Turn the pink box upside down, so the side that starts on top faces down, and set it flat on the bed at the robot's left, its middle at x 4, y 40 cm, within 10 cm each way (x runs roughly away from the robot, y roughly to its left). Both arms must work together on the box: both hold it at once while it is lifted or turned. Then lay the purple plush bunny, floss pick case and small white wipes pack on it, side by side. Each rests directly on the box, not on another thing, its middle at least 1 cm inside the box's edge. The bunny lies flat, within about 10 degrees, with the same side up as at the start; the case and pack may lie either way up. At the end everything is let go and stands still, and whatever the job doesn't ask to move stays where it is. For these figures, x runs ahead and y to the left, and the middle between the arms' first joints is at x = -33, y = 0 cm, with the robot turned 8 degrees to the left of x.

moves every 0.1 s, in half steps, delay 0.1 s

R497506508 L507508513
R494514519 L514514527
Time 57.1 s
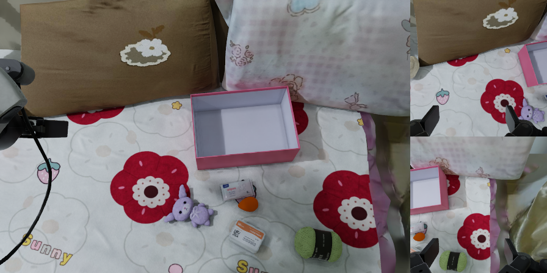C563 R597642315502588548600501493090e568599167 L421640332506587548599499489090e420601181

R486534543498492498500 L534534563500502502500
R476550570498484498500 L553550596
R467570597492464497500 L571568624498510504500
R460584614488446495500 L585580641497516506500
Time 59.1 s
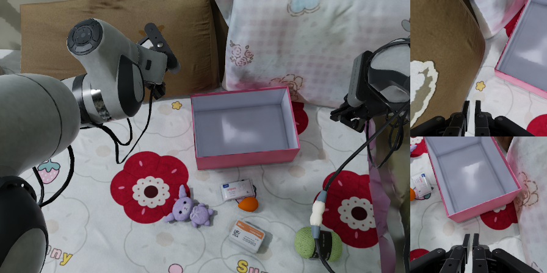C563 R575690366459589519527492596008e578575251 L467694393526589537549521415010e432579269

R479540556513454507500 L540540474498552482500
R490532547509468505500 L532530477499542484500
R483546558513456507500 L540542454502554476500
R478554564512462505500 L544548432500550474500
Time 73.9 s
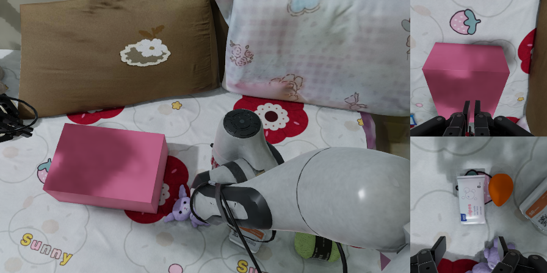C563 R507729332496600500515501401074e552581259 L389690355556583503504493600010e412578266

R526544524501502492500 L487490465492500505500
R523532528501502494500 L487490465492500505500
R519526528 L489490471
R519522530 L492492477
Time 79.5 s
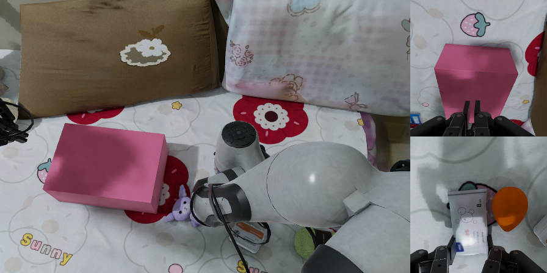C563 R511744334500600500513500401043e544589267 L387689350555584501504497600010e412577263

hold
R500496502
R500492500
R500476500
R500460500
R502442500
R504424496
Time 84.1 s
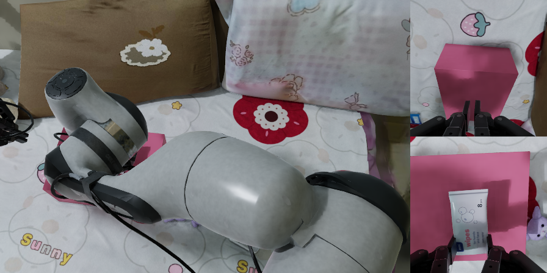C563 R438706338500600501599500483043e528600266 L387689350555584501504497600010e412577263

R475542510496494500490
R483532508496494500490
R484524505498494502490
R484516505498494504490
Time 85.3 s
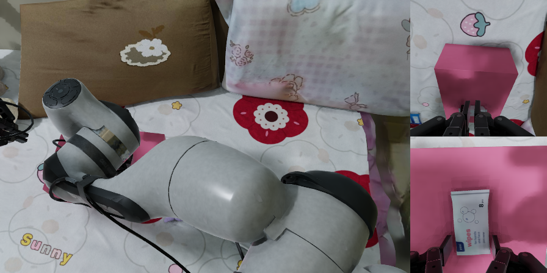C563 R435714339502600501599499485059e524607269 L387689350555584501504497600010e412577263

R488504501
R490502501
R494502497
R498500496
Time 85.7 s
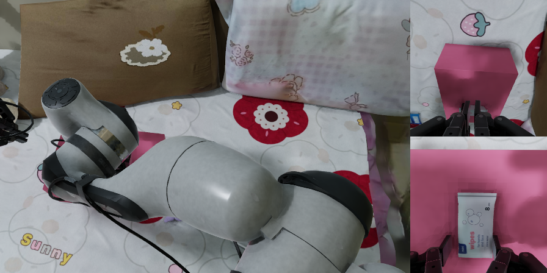C563 R434715340501600501599499487060e523608270 L387689350555584501504497600010e412577263

R500498496
R502498496
R502494496
R502490496
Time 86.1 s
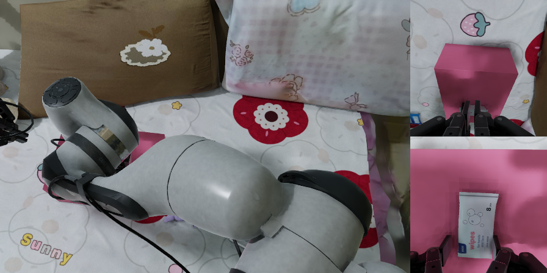C563 R433715340500600500599500487060e523608270 L387689350555584501504497600010e412577263

R502476496
R504464496
R505450493
R509436491
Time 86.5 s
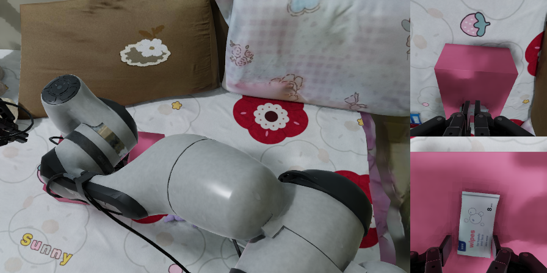C563 R432713341499600501599501487060e523608270 L387689350555584501504497600010e412577263

R523430484
R538428478
R590448456498496498500 L520504494
R641470435498492498500 L541508488
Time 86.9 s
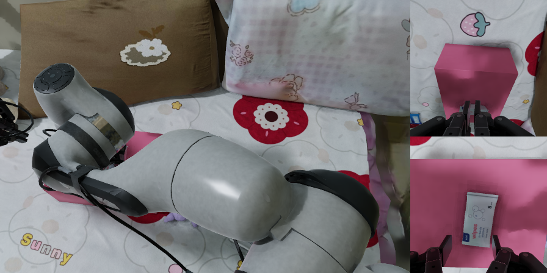C563 R432705341499600501599501488060e525605269 L387689350555584501504497600010e412577263

R683494415500470500500 L590520472
R708508401504452504500 L635528458502502504500
R719514390507438505505 L666532447505504514500
R722516383507430507505 L681530435510506523500
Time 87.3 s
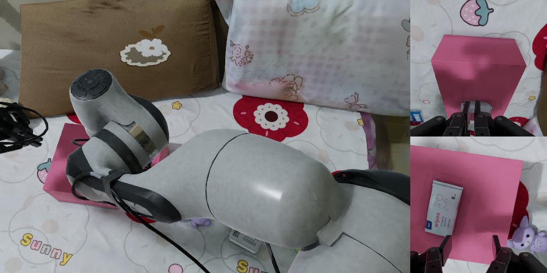C563 R451706336498600501600502505060e536592263 L398693348556583498507497600010e414576260

R720516382509428507512 L684526429513508531507
R716516384511426507508 L680524423513510537507
R711516389513426507515 L669526420514512539525
R707516389515426509509 L662530421514514541518
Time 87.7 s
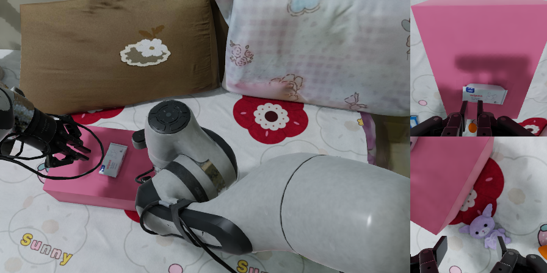C563 R479710324493600502590505543071e553579252 L427698342546589498514495599017e422574246

R703520391517426509513 L652532424512516541539
R701524393517426507505 L646534429512516543527
R688546399516434505506 L643538435512516543540
R672566404516440505500 L639540439512518543529
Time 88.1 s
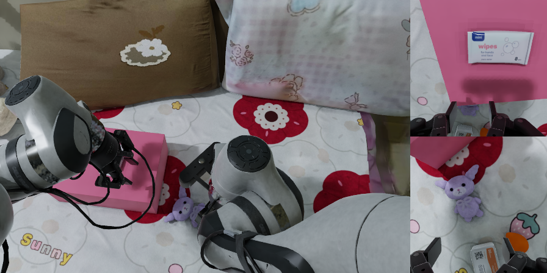C563 R509717312488599505563504578085e566573241 L457704330527596497526496597057e428574234

R620588425512462505500 L636552446512518541532
R573604441506478503500 L632564450510520539524
R531584461504490500500 L611600462507516533513
R510570479502494496500e422520549 L598630475505514528500
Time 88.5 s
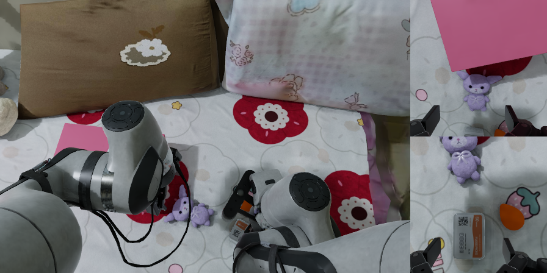C563 R523727305482598507550502586086e568573240 L476710322509600499535498594089e433575235

R509550489501496494500 L569642490501510516500
R510530497501498494500 L548642500498504504500
R508514499 L529608507
R508504495 L515574511
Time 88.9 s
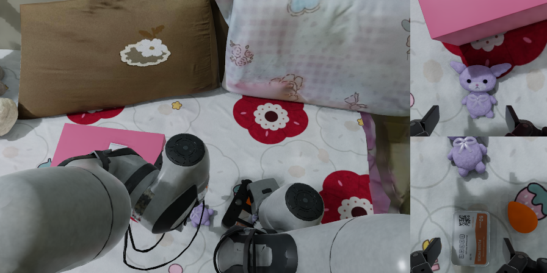C563 R523734304484598507548501588086e560575246 L486731318499600499540501592090e438576257

R509500491 L509534511
R511500489 L507508511506500499500
R511500489 L505492510508502501500
R511500489 L505488506510502501500
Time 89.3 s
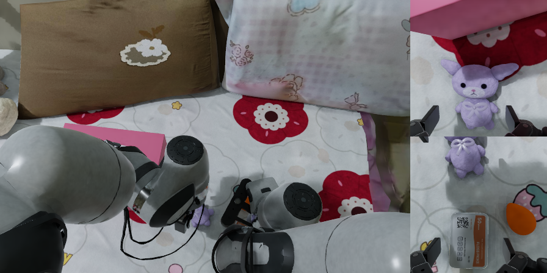C563 R523734304484598508548501588086e559575246 L487737319500600496539504592090e438579269

R511500489 L502490504508502501500
R509498491 L500490502508502501500
R506496495 L500490500508502501500
R502494498 L500492498506500499500
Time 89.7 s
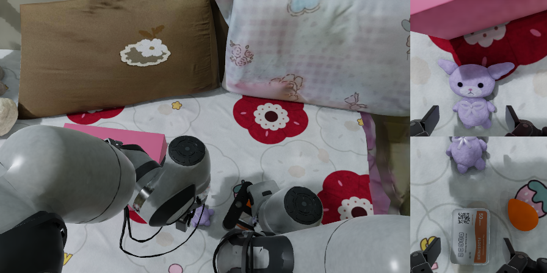C563 R525735303485599508548500588086e559575246 L488736320500600498539502592090e438579269

R498494500 L498492496
R496494500 L493494495
R496494500 L494496497
R496494500 L496498498
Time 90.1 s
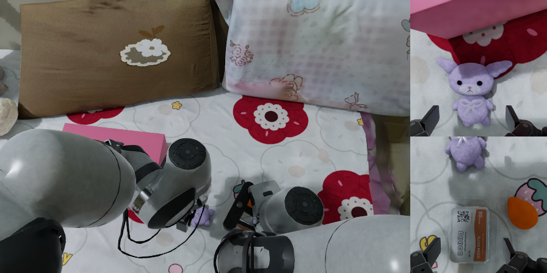C563 R525735303486599508548500588086e559575246 L488735319500600500540500592090e438579268

R496494500
R496494498
R498496498
hold
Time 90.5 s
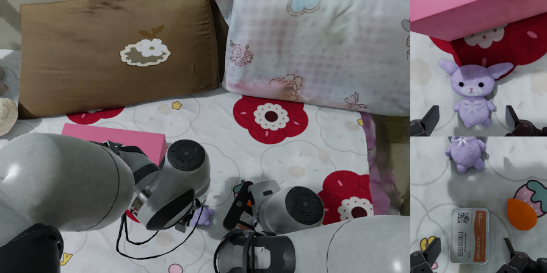C563 R524734303485598508548500588086e559575245 L487735319500600501540500592090e438578266

R502500496
R502502496
hold
hold
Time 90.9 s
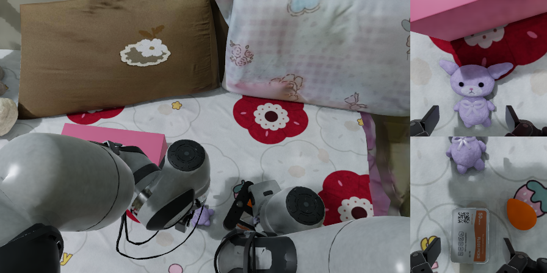C563 R524734303485598508548500588086e560575245 L487735319500600501540500592090e438578266

hold
hold
R494512497500502500500 L502522502498504500500
R488522495500504500500 L504540504
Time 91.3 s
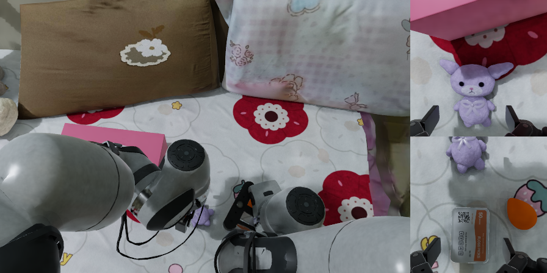C563 R524734303485598508549500587086e560575245 L487735319500600500539500592090e438579267

R486534499 L504550504
R487544507 L504558502
R492546521 L508552501
R496550526501500494500 L510542503
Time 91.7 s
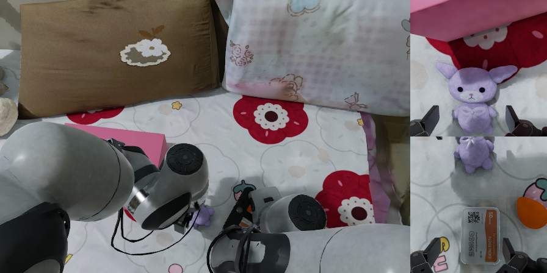C563 R522735299482598508550502587086e558575245 L487740319500600500540500592090e438580272

R501546528499500492500 L511526505
R502540526499500494500 L509516507
R502534522501500494500 L505508508
R502528520 L503506506
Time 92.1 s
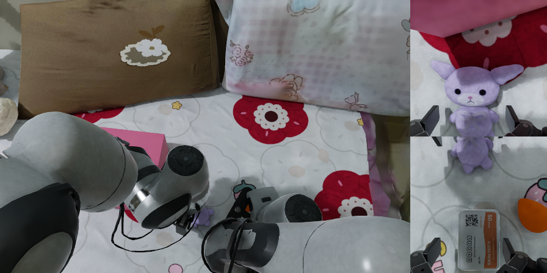C563 R522738300482598508550502586086e555577248 L488743319501600499539501592090e439583277

R500526520501498494500 L503506506
R500524518501498494500 L501506506
R503526516 L502506504
R507526507 L502506502
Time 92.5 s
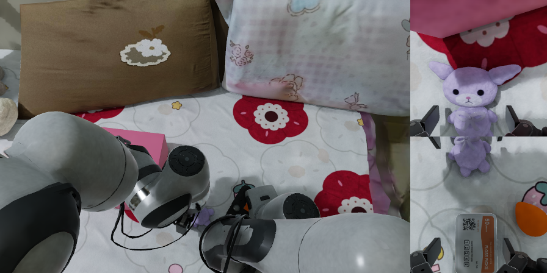C563 R521738302483598509550501587086e553578249 L488743319500600500540500592090e439583277

R508522501 L502506500
R508514497 L500504500
R504504496
R500496496
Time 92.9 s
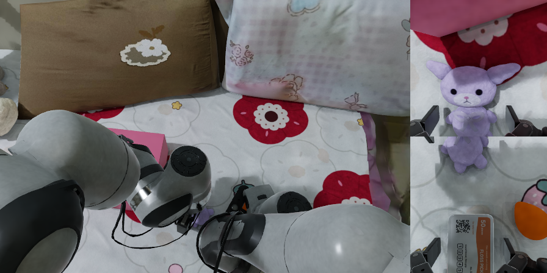C563 R523742303486599508550500587086e550580252 L488744319500600499541500591090e440583278

R498492498
R498490498
R498490498
R498490498
R498490498
R498490498
R498490498
R500492498
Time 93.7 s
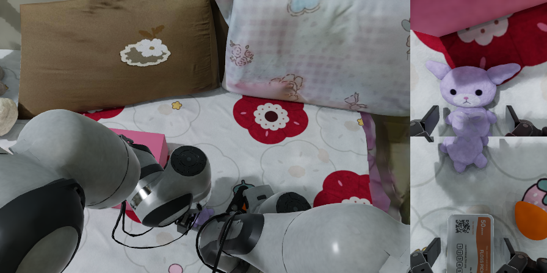C563 R522742303486599508550500587086e550580252 L488744320500600499541501591090e440583278

R502494496
R503498494
R505500491
R505502491
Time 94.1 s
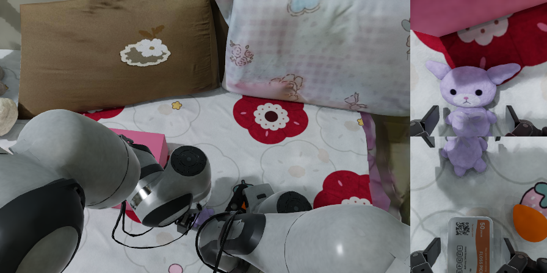C563 R522741304485598509550500587086e550579252 L488744320500600499541501591090e440583278

R505500493
R502500496
hold
hold
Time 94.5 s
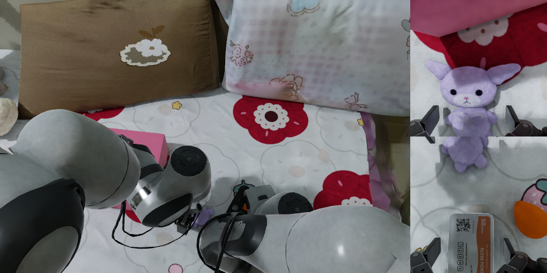C563 R523741303485599509550500587086e550579252 L488744319500600499541501591090e440583278

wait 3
R498504498
R498508498 L496498500
R498508498500500500460 L496498500502502500460
R498508498500500500460 L496498500502502500460
R496508500500500500460 L496500500500502500460
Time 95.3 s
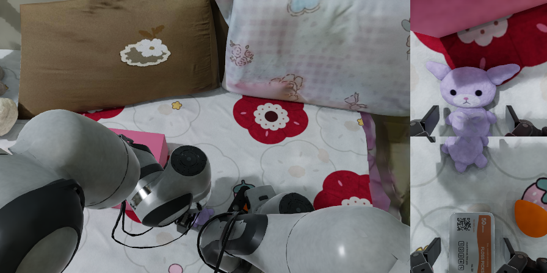C563 R523741303485598508550500586078e551579251 L488744320500600500541500591081e440583278

R496508500500500500460 L496500498500500500460
R496508500500498500460 L496502498500500500460
R496508500500498500460 L498502496500500500460
R496508502500500500460 L498502496500500500460
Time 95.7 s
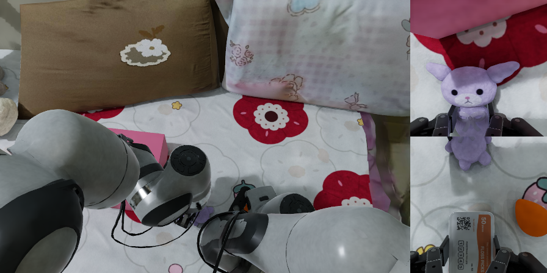C563 R523741302484598508550500587059e551579251 L488744320500600500541500591043e439583278

R496508504 L498502496500500500460
R499508506 L498500498500500500460
R501508508
R501508508
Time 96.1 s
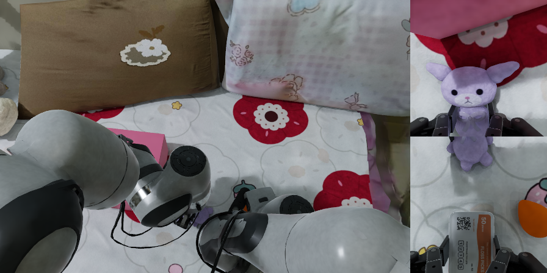C563 R522741302484598508550501587059e551579251 L487744320500600500541501591043e439583278

R501508508
R501508506
R502504504 L502496502
R504500502 L502492502
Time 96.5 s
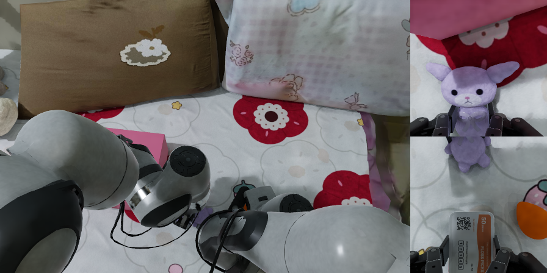C563 R522741302484598509550501587059e550579252 L487744319499600500541501591043e439583277

R504484500 L502476500
R504468500 L502462500
R504448496 L502444498
R504430482 L500432498
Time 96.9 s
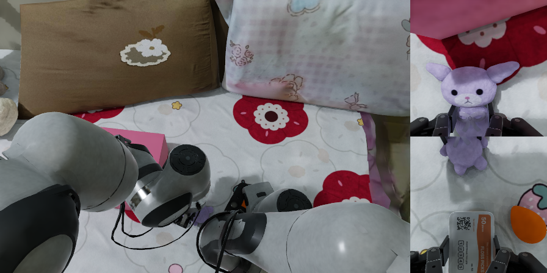C563 R522741306485599509549499587059e551579252 L488742320500600500541500591043e439582275

R501428470 L498440498
R500432460499502506490 L496454496
R498446456497502508490 L497474494
R498460458497502506490 L501488494
